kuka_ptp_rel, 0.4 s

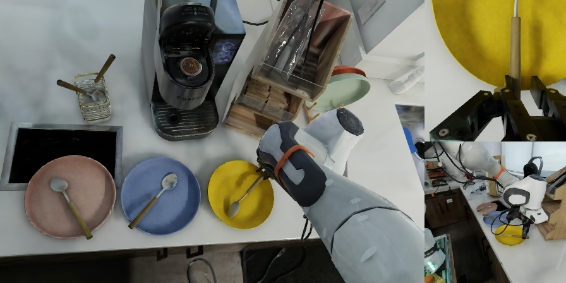R joints -9 16 -13 -120 14 133 17, 532 -189 49, -1 13 -99, 75 65 7, 27. Camera 300 201 864, 36 -27 -89, -10 -96 25

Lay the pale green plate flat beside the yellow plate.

PTP_REL {A1 -0.28, A2 -0.02, A3 0.28, A4 -0.04, A5 -0.15, A6 0.18, A7 0.09}
GRIP(27.0)
